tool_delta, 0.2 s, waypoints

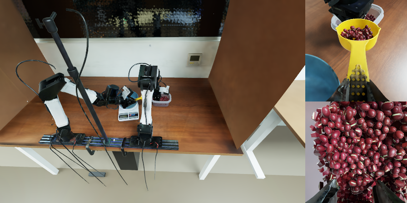R 28 768 844, 17 99 0, -9 2 -100, 34. L -149 677 720, 76 48 44, 51 0 -86, 18. Camera 817, -2 69 72, 100 2 0

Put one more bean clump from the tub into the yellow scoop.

R502507516496503499497 L500500500500500500484
